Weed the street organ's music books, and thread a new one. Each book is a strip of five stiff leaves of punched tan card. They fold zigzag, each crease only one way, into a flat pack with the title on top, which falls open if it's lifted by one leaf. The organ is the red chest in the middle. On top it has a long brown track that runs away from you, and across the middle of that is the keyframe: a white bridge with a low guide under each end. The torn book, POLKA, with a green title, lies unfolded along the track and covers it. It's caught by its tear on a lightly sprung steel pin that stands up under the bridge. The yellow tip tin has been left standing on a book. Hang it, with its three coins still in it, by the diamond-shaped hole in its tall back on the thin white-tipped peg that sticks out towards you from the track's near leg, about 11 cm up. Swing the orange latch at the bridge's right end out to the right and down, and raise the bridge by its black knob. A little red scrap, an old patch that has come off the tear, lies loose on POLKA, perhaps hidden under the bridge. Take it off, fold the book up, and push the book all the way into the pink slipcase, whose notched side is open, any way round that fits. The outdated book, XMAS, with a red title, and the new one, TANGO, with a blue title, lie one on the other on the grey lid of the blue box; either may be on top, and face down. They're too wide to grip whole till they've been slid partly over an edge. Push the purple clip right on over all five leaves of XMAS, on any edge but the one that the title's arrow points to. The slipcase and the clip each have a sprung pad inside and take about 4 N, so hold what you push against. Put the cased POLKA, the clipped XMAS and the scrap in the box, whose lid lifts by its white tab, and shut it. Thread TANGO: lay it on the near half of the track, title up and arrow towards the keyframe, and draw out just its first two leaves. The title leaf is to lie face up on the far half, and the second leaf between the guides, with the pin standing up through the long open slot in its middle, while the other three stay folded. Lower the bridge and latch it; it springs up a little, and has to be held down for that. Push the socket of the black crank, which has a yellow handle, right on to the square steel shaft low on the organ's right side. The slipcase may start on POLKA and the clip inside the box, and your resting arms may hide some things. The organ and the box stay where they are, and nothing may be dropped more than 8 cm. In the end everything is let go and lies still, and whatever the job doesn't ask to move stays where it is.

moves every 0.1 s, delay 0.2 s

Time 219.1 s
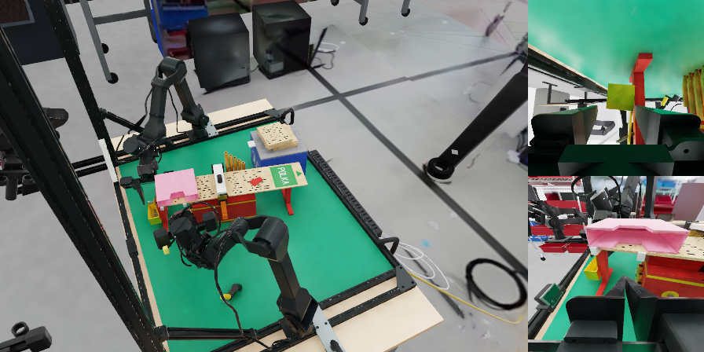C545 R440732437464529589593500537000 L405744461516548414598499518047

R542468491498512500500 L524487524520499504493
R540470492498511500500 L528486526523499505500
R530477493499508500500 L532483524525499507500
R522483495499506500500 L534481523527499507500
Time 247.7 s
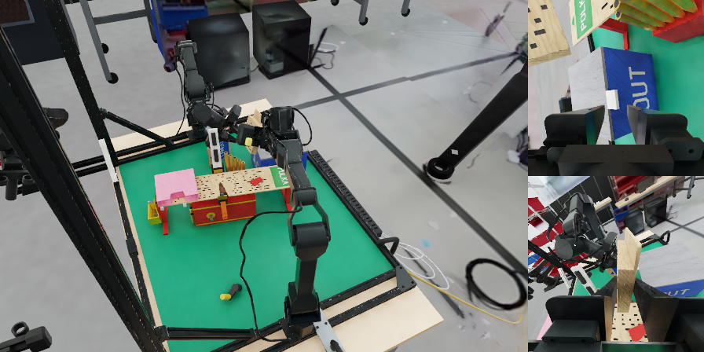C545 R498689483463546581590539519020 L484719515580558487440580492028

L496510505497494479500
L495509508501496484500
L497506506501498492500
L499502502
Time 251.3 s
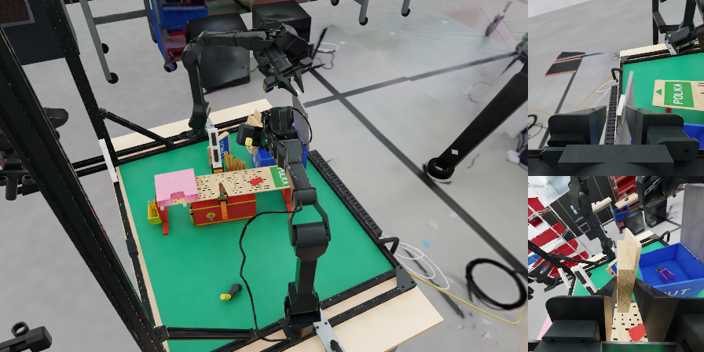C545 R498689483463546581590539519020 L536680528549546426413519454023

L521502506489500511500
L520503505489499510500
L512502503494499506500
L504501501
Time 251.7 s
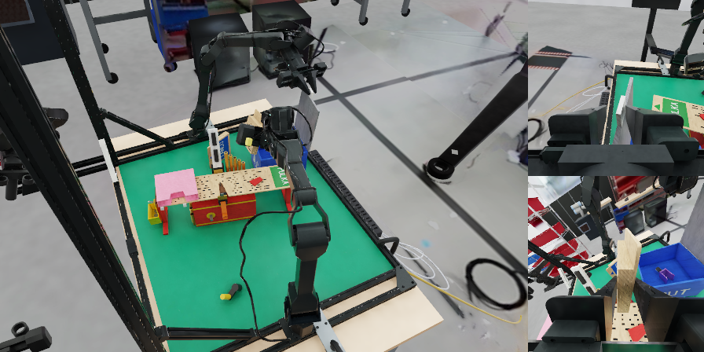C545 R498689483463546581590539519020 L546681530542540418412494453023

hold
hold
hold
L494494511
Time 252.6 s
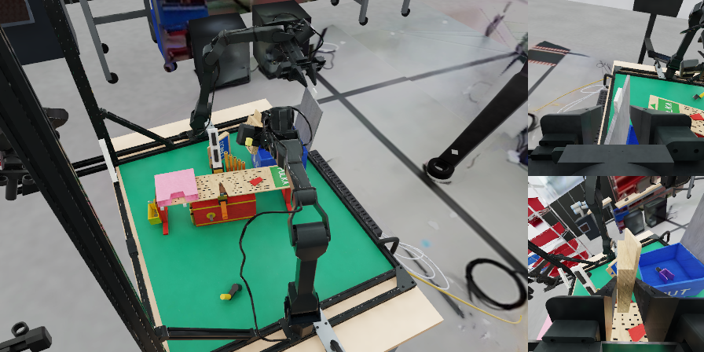C545 R498689483463546581590539519020 L542677537539542418413487452042

L462531487522498520500
L463545485524495519500
L468554485526492511500
L471556486527491504500
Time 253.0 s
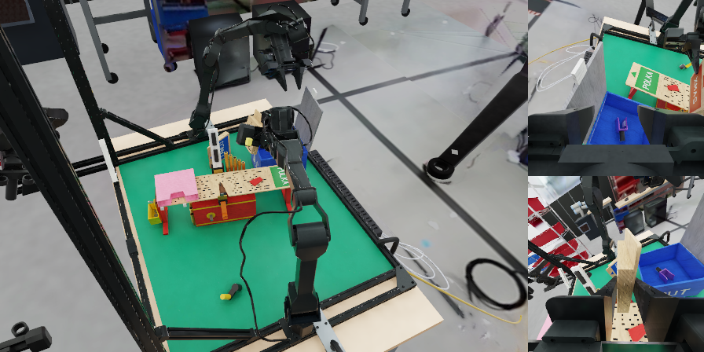C545 R498689483463546581590539519020 L527684534525569432417479448055

L479560490523493501500
L486563493519495502500
L494559486518498507500
L498553475518501510500
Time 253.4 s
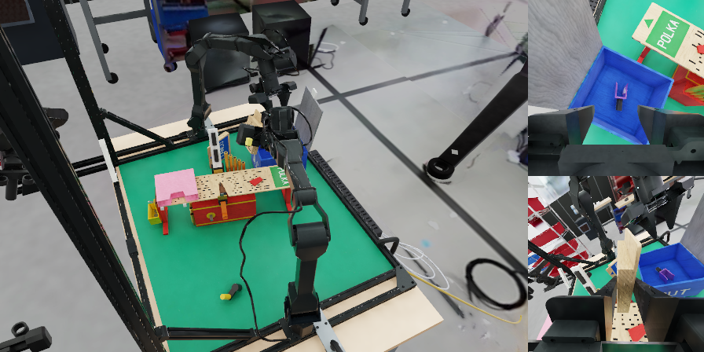C545 R498689483463546581590539519020 L516706529524590463424494435055

L500538474514502509500
L500528479511502506500
L501513490506501503500
L500505497
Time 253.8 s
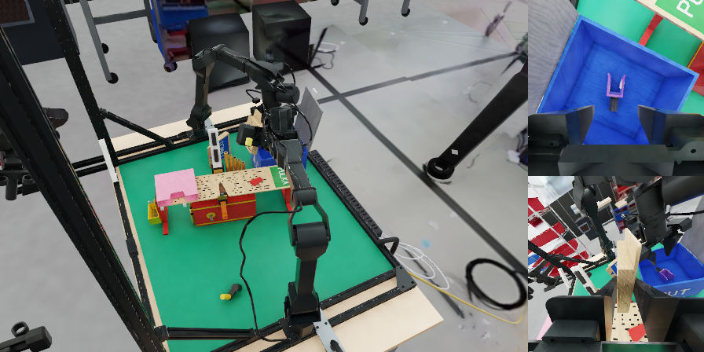C545 R498689483463546581590539519020 L514725521513598483423499436055

hold
hold
hold
L502510498
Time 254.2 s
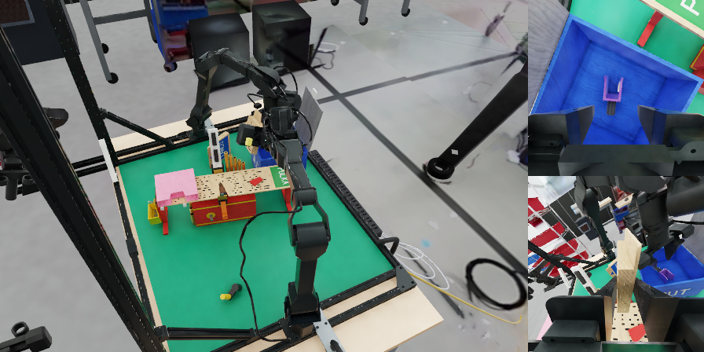C545 R498689483463546581590539519020 L515727519511599487423501436055

L503520497500499500500
L503526495
L503527496
L503521497
L502515498
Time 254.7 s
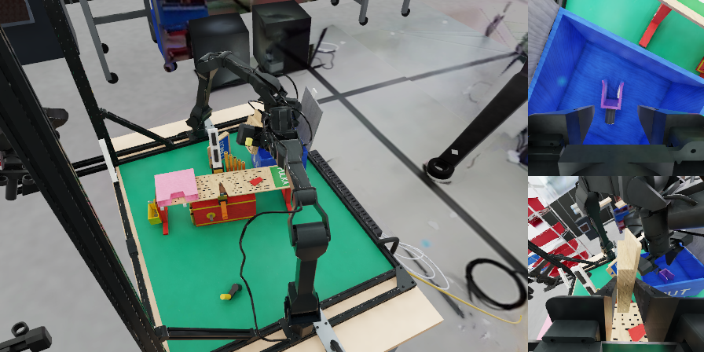C545 R498689483463546581590539519020 L515735518511599487423501436055

L502512498
L501512498
L501508499500499500460
L500503500500499500460
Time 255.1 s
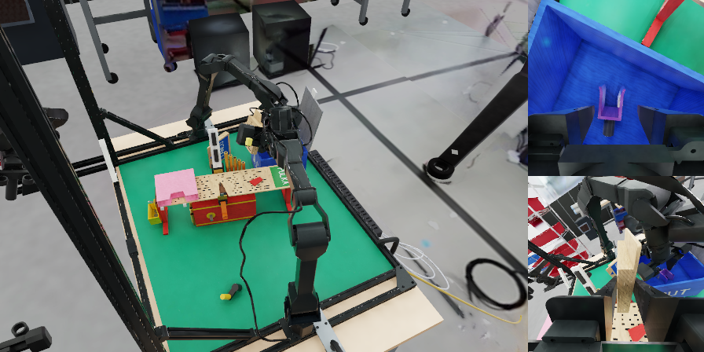C545 R498689483463546581590539519020 L516741517511599487423501436055

L500500500500500500460
L500500500500500500473
L500500500500500500473
L500500500500500500473
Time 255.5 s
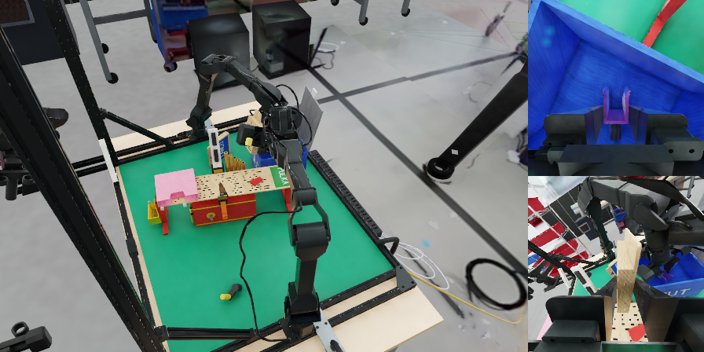C545 R498689483463546581590539519020 L516742517512598487424500435029

L499492501
L498484503
L498478503
L497476503
L498478503
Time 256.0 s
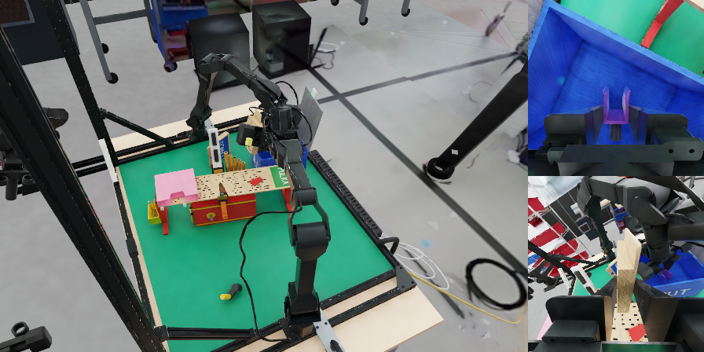C545 R498689483463546581590539519020 L516738517512598487424500435029

L497482503
L499490501
L500497501
hold
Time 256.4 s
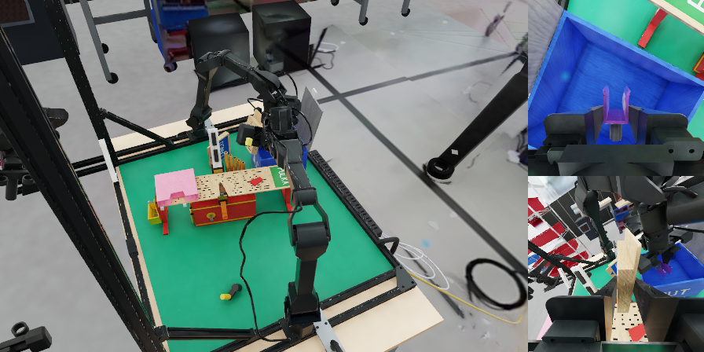C545 R498689483463546581590539519020 L515731518512598487424500435029

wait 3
R508503495501500492490 L499497507495501496490
R515507490502500484490 L496494513491502492490
R524511483502500474490 L487479499490512486490
R530514480502499468490 L479465482491521482490
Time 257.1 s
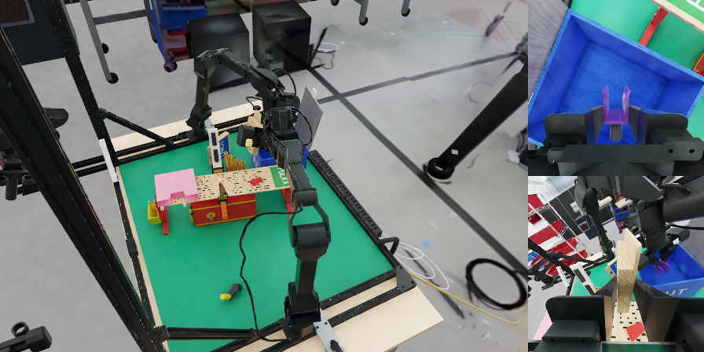C545 R500689482465547581592533521020 L514730520515597483424501435029

R530515481502498466490 L474458472490526480490
R527514485501497468490 L474460471490526481490
R515512499500498480490 L479470476492521485490
R505509511500499491490 L484478483494515489490
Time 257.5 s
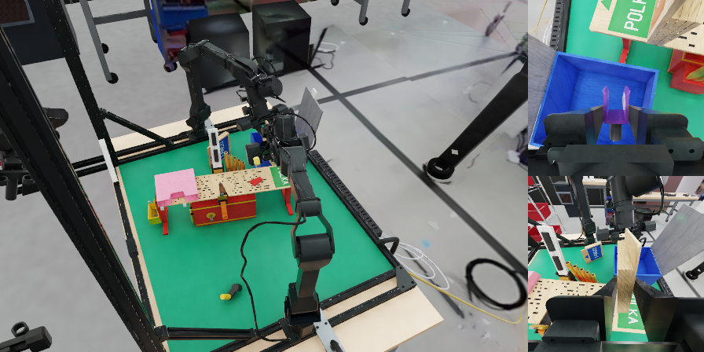C545 R511693475485555582597491524020 L507717514530588463410513458029

R500505510 L493490493497507494490
R500501503 L498496498499502498490
hold
hold
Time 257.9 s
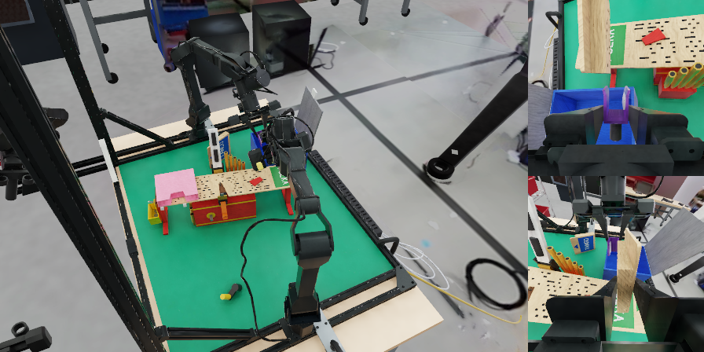C545 R513696476491557582594479526020 L502709508533581451406522474029

hold
hold
R496502501
R491502501501500499490
R488503501
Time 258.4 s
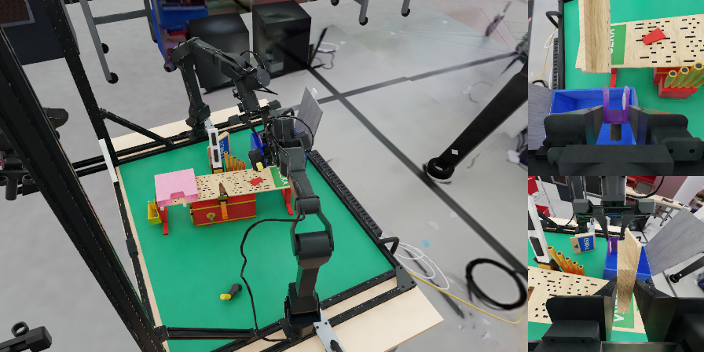C545 R513696476491557582594479526020 L502709508533581451406522474029

R489503501501500500490
R492503503
R494504505
R496504507
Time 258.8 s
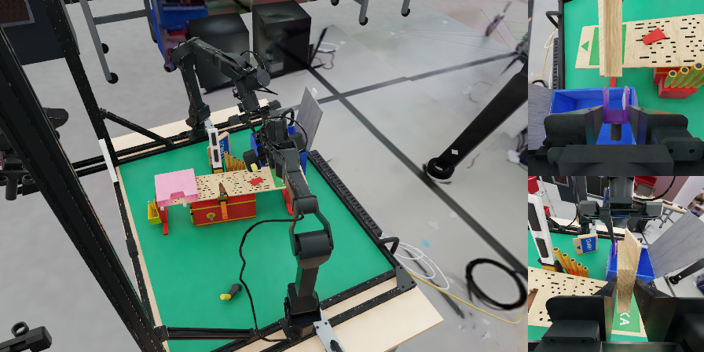C545 R509697477491556582594477526020 L502709508533581451406522474029

R497503508
R498503508
R499503507
R499502506
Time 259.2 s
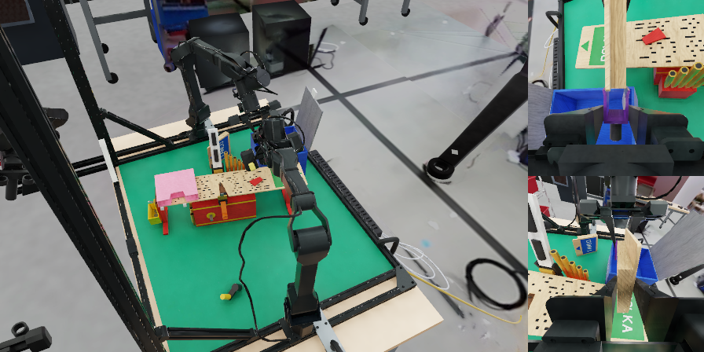C545 R507699479491556582594477526020 L502709508533581451406522474029

R499502506
R498502504
R499501502
hold
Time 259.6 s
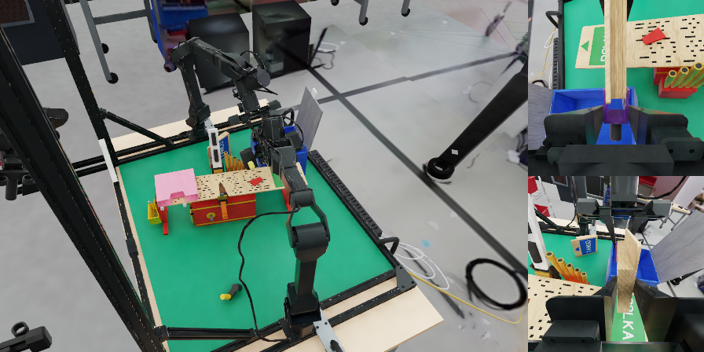C545 R507699482491556582594477526020 L502709508533581451406522474029

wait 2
R498503508
R497505515501501500490
R496506515
R497505513 L499499498
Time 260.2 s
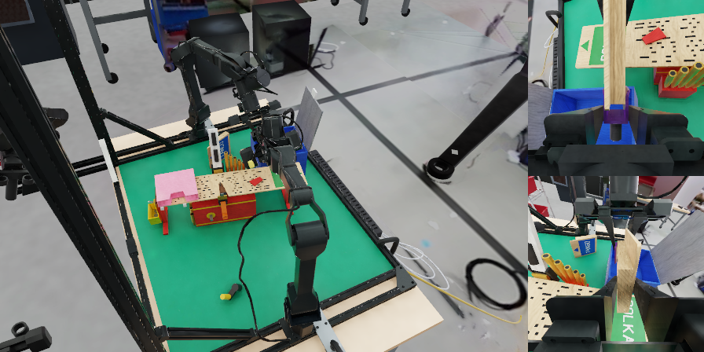C545 R507700484491556583594477525020 L502709508533581452406522473029

R498504510
R499504509
R499503506
R500502503
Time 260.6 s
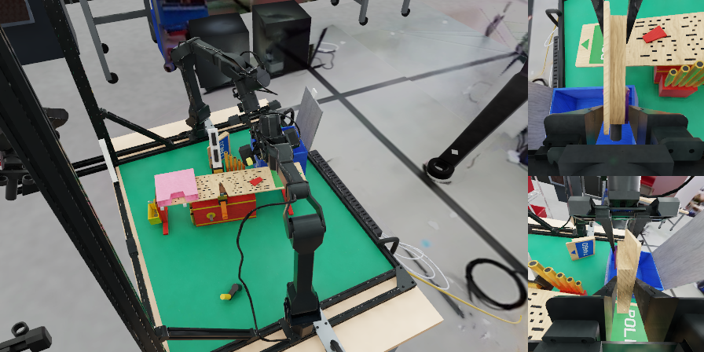C545 R506702489492555583594477524020 L502710508533582453406522473029

L500498498
L500498497
L500498498
L500497497
L500498497
L499498497
L500498497
L500498497499501500527
L500497497499501499527
L500497497498501499523
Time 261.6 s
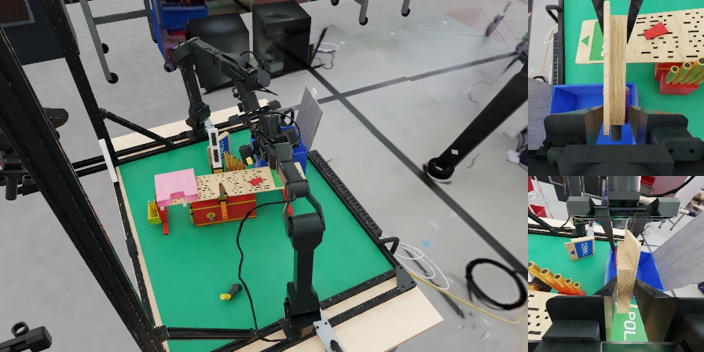C545 R506702490492555583594477524020 L502710509533582454406522473030

L499501500500500500505
hold
hold
hold
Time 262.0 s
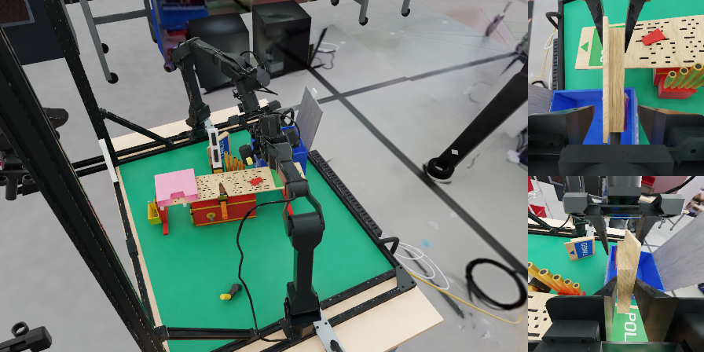C545 R506703490492555583594477524020 L502709507533581451406522474055

L496490507
L491479513
R501497502503505504490 L498467515500502497500
R502495504506511508490 L507461515500505494500
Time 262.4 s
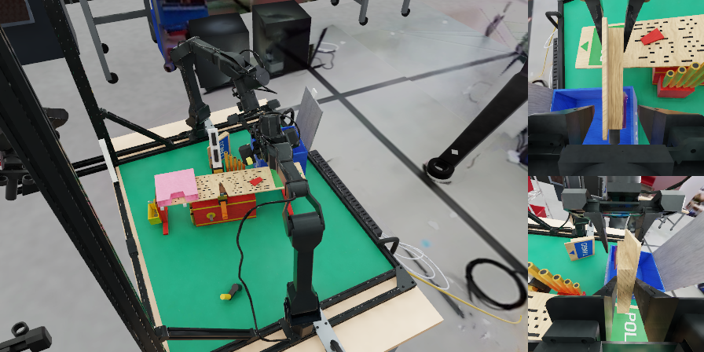C545 R506703490492555583594477524020 L501707509533581452406522473055

R502491507510518514490 L518455515501510486482
R503489508513522518490 L523453516502513481482
R504489508516523521490 L517463514503516475489
R504489507517522522490 L507474513504518473500
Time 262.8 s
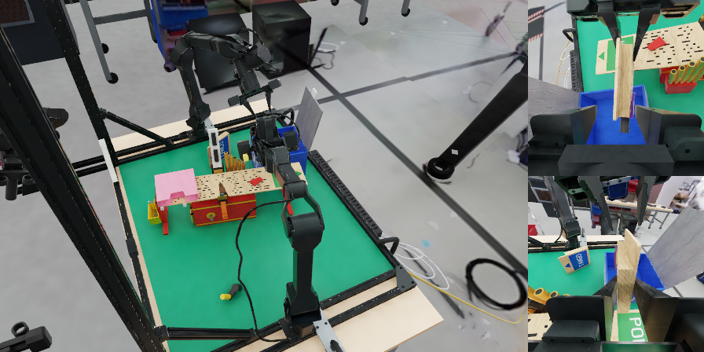C545 R506701492501546589599488506020 L505690515538577449408534482043

R504491507517520523490 L501486509504518472500
R504491507517519524490 L500491508504517472500
R504491507518517525490 L498497506504516471500
R504491506519516525490 L497498505504515470500
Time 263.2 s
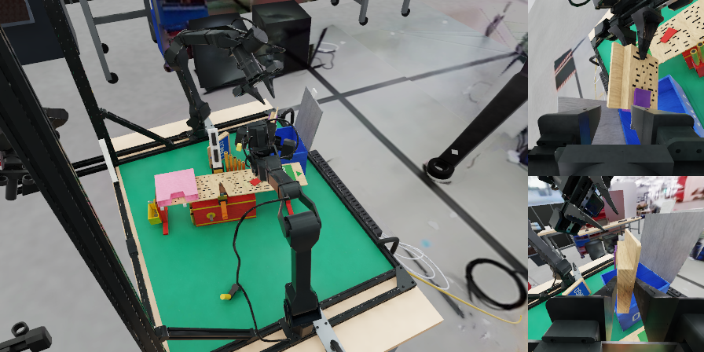C545 R508697494518527595595520476020 L508681520551562441425566505037

R503491505520515525490 L496499504504514469500
R503492504520513525490 L495498505504513469500
R503492505521511525490 L495497504504511470500
R503491505522510526490 L496498503503509471500
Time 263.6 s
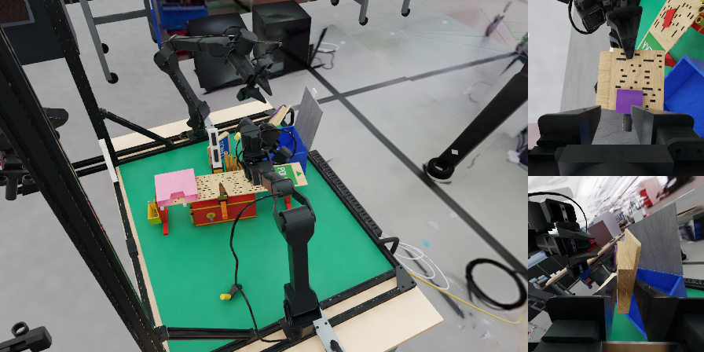C545 R509694496533510594575558467020 L507679521559542431460589521037

R503492504523509525490 L497498502502506477500
R503492503524509525490 L498499501502505483500
R503491503524507524490 L499498501501503491500
R503491503524506524490
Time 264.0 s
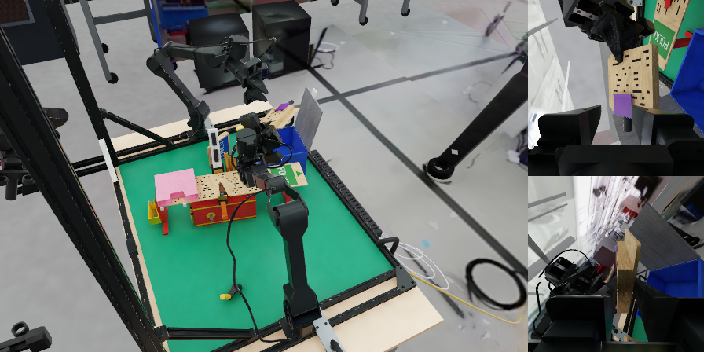C545 R510691499545495589545587482020 L505678522563523426497596527037

R504492502524504523490
R504493502524504521490
R503495501519503516490
R502497501514502512490
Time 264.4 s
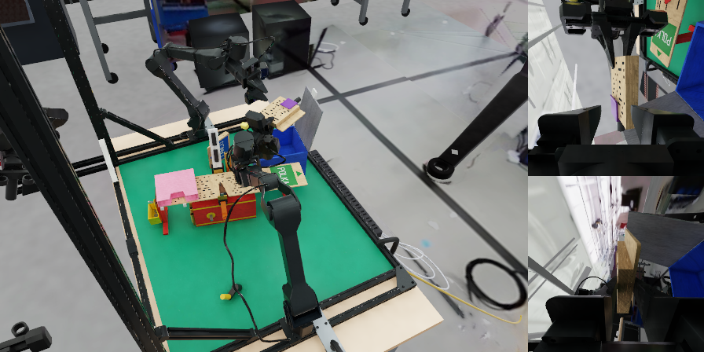C545 R511688500557483581513599511020 L505678523562520425503596528037

R501498500507500506490
R500500500502500502490
hold
hold
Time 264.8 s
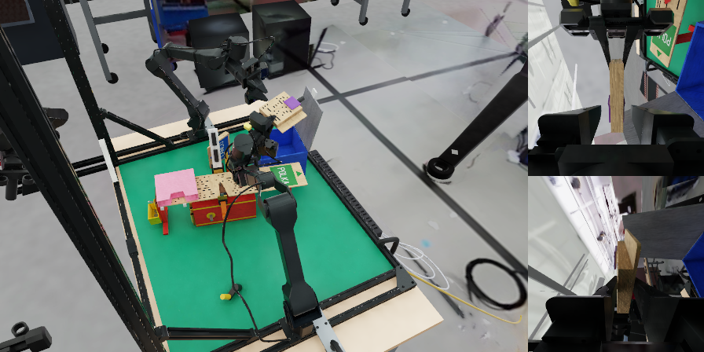C545 R511687501561479576500596527020 L505678523562520425503596528037

hold
hold
L505502493
L511502486500499500500
L513504484
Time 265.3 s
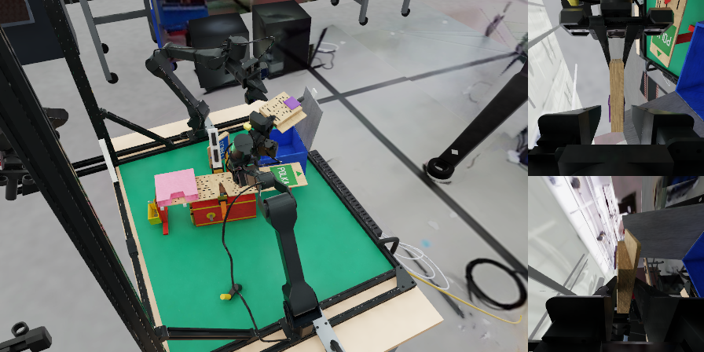C545 R511687501561479576500596527020 L505678522562520424503596528037

L513503486
L511503487
L511502488
L506501493500500500464
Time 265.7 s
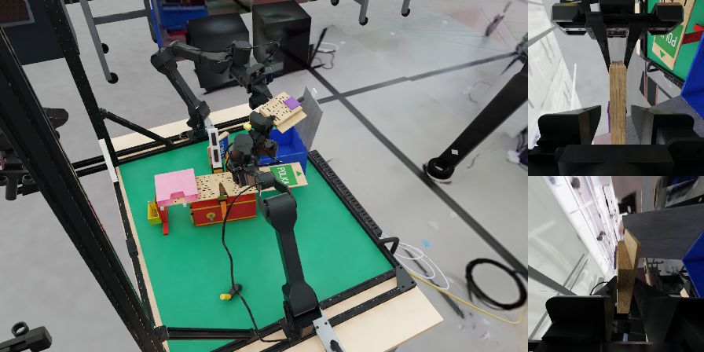C545 R511687501561479576500596527020 L510679516563520425502596528037

L502501498500500500464
L501501501500499501477
L500500500500500500482
L500499500500500500482
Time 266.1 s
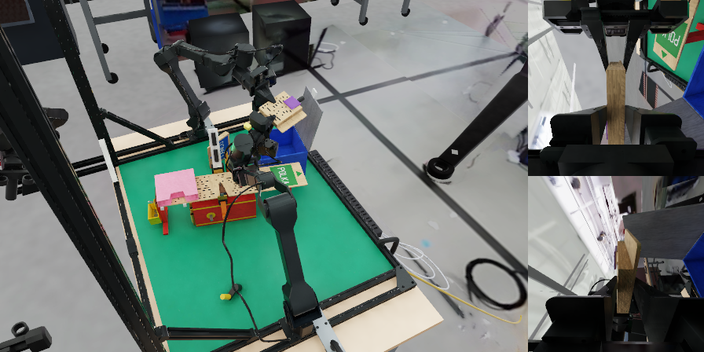C545 R511687501562478576500596528020 L512680514563521425502596528020

L500499500500500500482
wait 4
R500500500500500500517
R499500500500500500517
R500500500500500500514
hold
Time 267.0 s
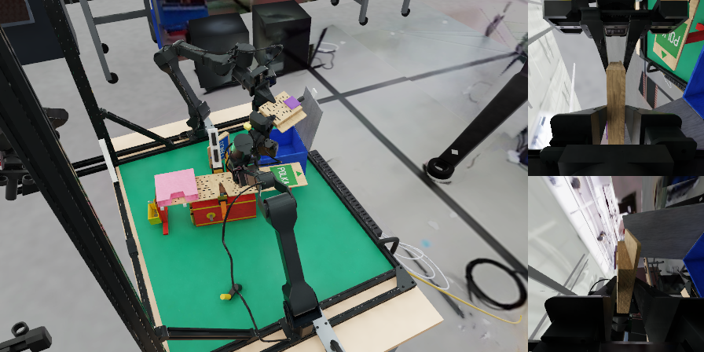C545 R511687501561478576500596527027 L512680514563521425501596528020

hold
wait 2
R492504490
R483507479
R480508475495499495500 L501507502505501504490
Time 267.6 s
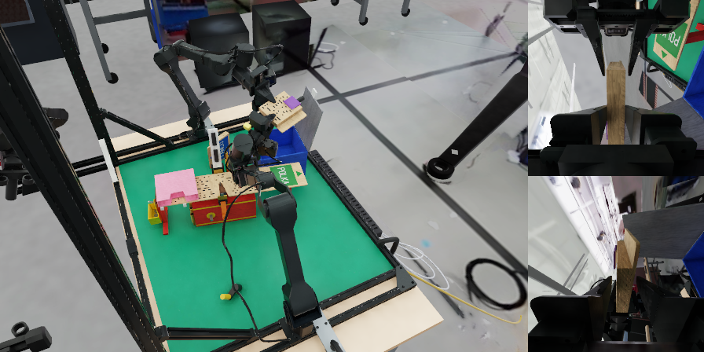C545 R510687500561479576500596527035 L512680514563521425502596528020

R484507476490498489500 L501515503510503509490
R490508482483495481527 L501524507517505514490
R494508486479493476527 L501530508522507517490
R496507490478492473516 L500536510526511517490
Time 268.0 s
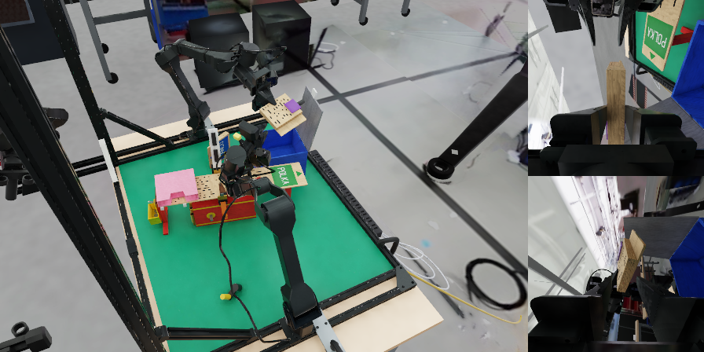C545 R504690491557480580510598518040 L512684515559533426494593537020

R496509492478491473500 L499541512527514515490
R497509493479489473500 L498550506521516514490
R497511493479488473500 L498557499514516515490
R496512493480487473500 L499552493505510513490
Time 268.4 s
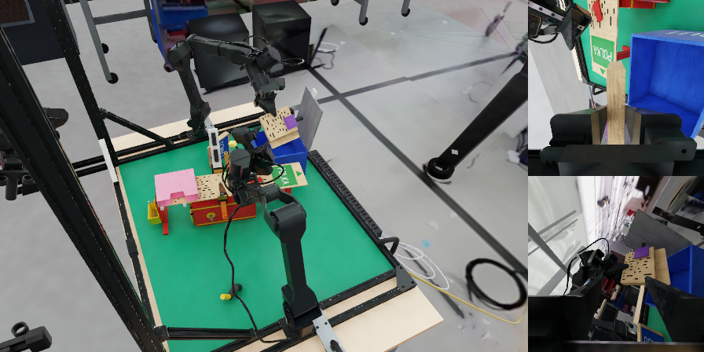C545 R503694486540488591544589492061 L512699518536568436485572568020

R497512493480486474500 L500543491500504511490
R497513492481484474500 L501534492498501506490
R497512491482483474500 L502529493
R496513491482481474500 L501522495
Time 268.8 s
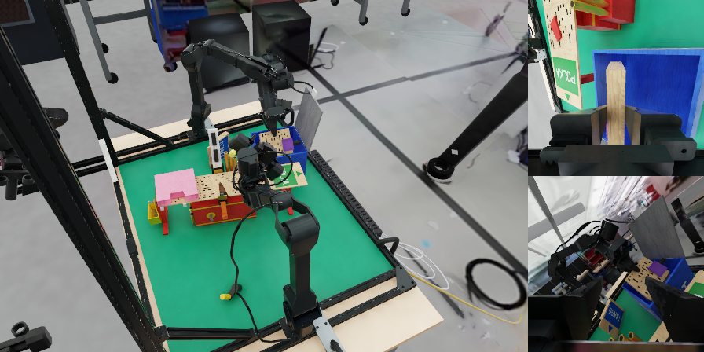C545 R502698483520505598576563482061 L512719516516577438482564575020

R497514491482480475500 L501517496
R496514490483478476500 L501509498500500500527
R496513489484477477500 L500503500500500500527
R496513487484476479500 L499496503500500500522
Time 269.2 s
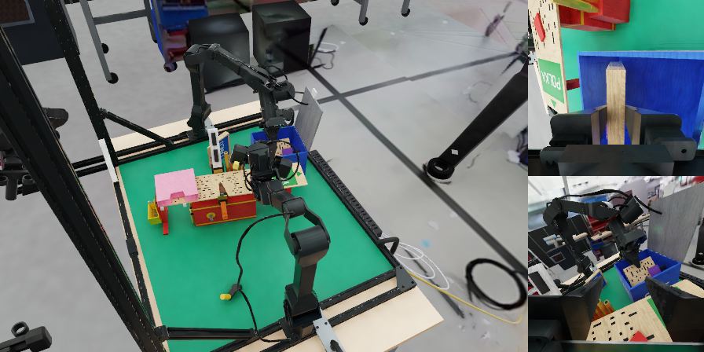C545 R501703480498527596596528494061 L513727514516577438482564574022

R496514486484474481500 L498493506
R496514485484472483500 L498492507
R496516484484471484500 L498492506
R495517484484472487500 L497491507
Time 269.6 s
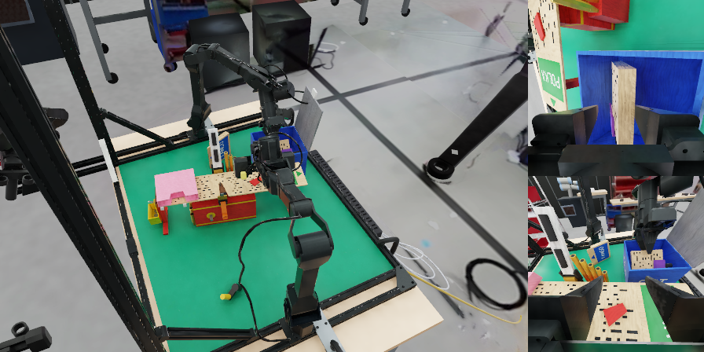C545 R499708475477551583597503525061 L513726516516577438481564574045

R496517484484473488500 L497490508
R497513487488478492500 L497487510
R498509489491483495500 L496486512
R499504495496492498500 L497491508
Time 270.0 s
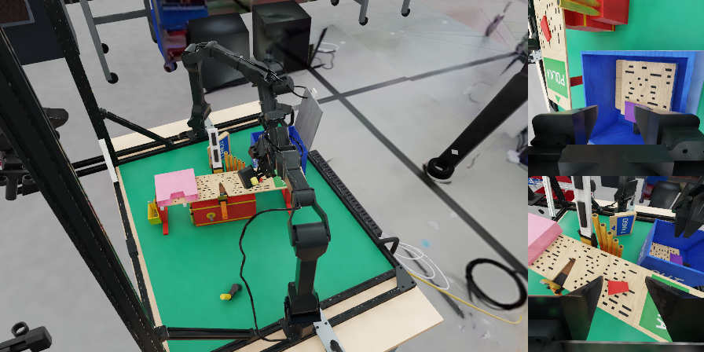C545 R498714469460572556580497560061 L512722519516577438481564574045

R500501499498497500500 L499497503
hold
hold
hold
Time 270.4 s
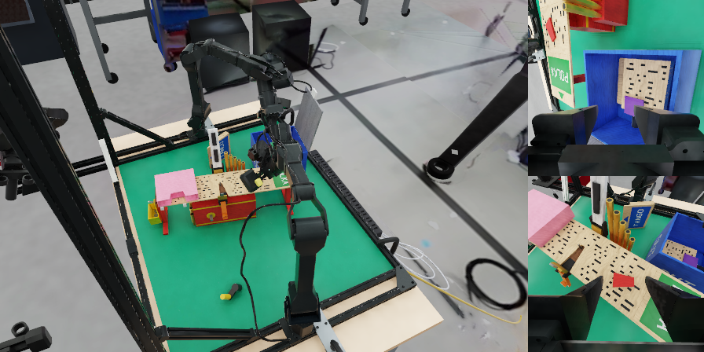C545 R497716467456577547572499569061 L511719521516576438481564574045

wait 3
R499509501501501499500
R499519503
R498523503
R497520503
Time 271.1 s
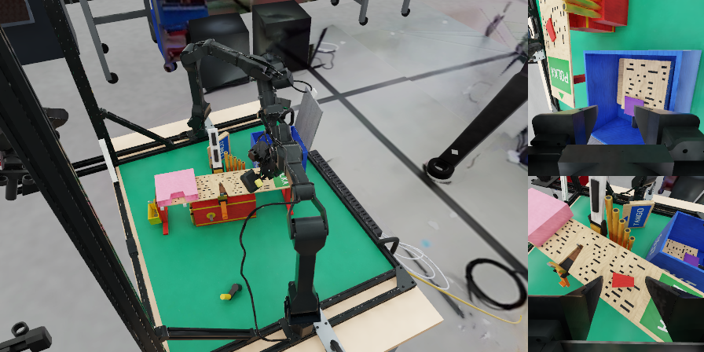C545 R497718468457577548573499569061 L511719521516576438481564574045

R498511501500500500460
R500504500500500500460
R500502500499500500460
R500501500499500500462
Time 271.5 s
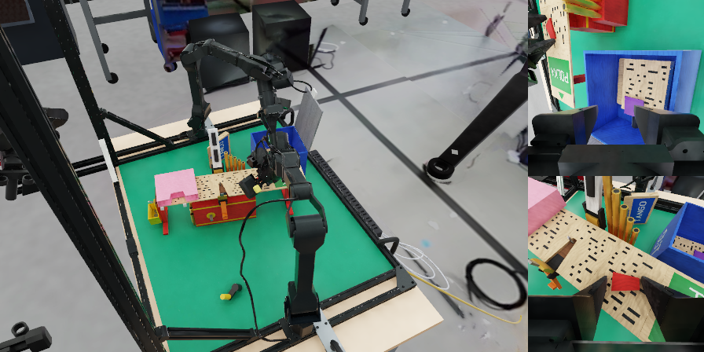C545 R496724469457576548573498569044 L511719521516576437481564574045

R500501500500500500462
R501501500500500500462
R500492499
R500482499
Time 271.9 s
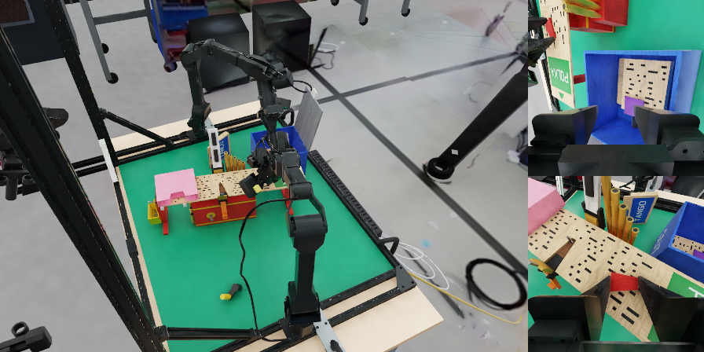C545 R496724469457576548573498568039 L511719521516576437481564574045

R500478499
R500478499
R500487500
R500495500
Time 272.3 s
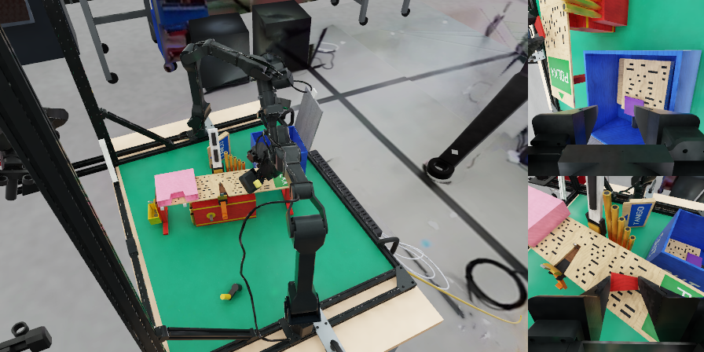C545 R496718469457577547573499568039 L511719521516576437481564574045

hold
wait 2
R504502513499504500490 L490492494
R509502527499509500490 L481483488500501501500
R515503544499514500490 L467473483500502502500
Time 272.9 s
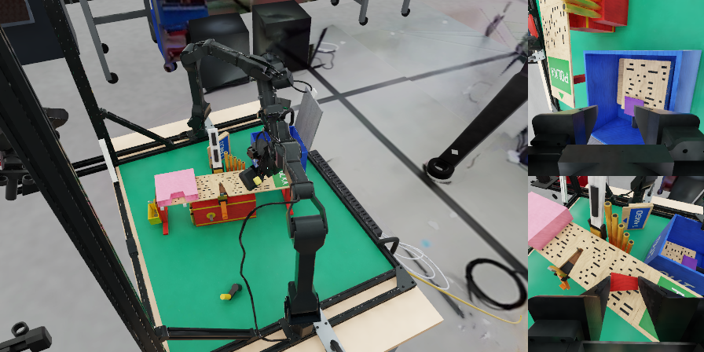C545 R496716470457577548573499568039 L511718521516576437482564574045

R519505555499518500490 L459467480499502503500
R521505560500519501490 L455464477498502502500
R522506561500520501490 L454464476497502502500
R522511559501519500490 L452465476495502500500
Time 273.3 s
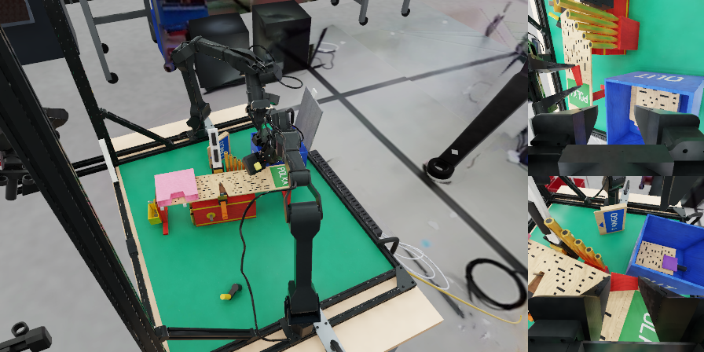C545 R502718488467577554585499552039 L497708514512576436482565574045

R522515557502519500490 L451466476493502499500
R516524541501513500490 L450470475490502498500
R510529526501507500490 L449473475488502497500
R504527511 L450483474486502496500
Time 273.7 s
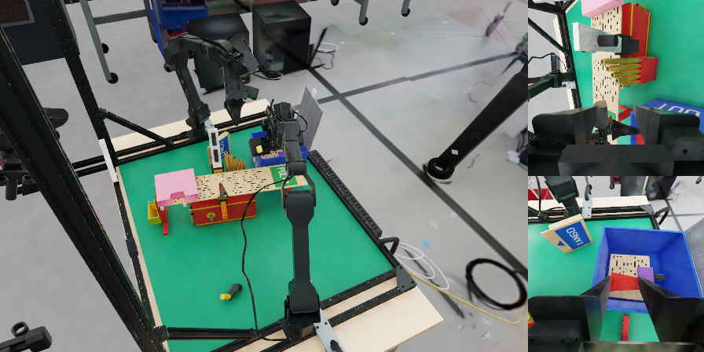C545 R511723510483577562596499528039 L478694504510571430485570570045

R501522504 L451489474484501496500
R500511500500500500514 L455502475483499495500
R500503500500500500512 L459509476481498495500
R500501500500500500510 L464517478480498496500
